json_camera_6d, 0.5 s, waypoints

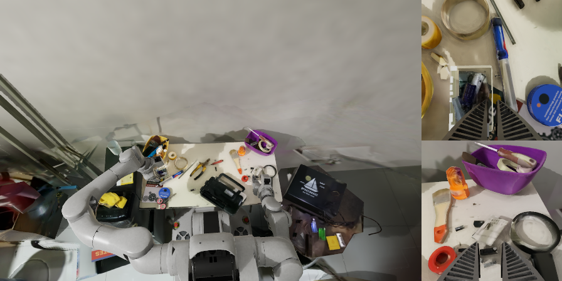R 275 216 1371, -2 -31 95, 100 3 3, 35. L -308 222 1370, 18 46 87, 40 77 -49, 12. Camera 1302, -2 -53 -85
{"right": {"position": [0.275, 0.216, 1.371], "rotation": [0.034, -0.952, -0.305, 0.999, 0.026, 0.030], "gripper": 0.035}, "left": {"position": [-0.308, 0.222, 1.370], "rotation": [0.899, -0.435, 0.048, 0.400, 0.773, -0.493], "gripper": 0.012}}

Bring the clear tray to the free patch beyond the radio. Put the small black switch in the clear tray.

{"right": {"position": [0.271, 0.214, 1.371], "rotation": [0.030, -0.951, -0.308, 0.999, 0.022, 0.030], "gripper": 0.035}, "left": {"position": [-0.308, 0.223, 1.370], "rotation": [0.899, -0.435, 0.049, 0.401, 0.772, -0.493], "gripper": 0.013}}
